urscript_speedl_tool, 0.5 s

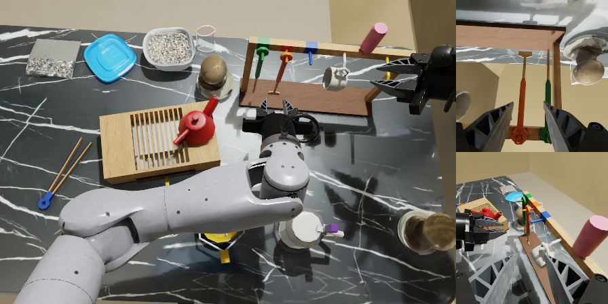R 314 562 336, -70 57 43, 52 0 85, 32. L 133 676 339, 8 47 88, -100 6 6, 36. Camera 854, 4 95 30, 100 -4 0

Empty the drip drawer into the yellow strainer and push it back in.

speedl(in_tool([0.000, 0.000, 0.000, 0.00, 0.00, 0.00]), a=5) # right
rq_move(156) # right
speedl(in_tool([0.067, 0.106, -0.049, 0.06, 0.45, -0.09]), a=5) # left
rq_move(144) # left
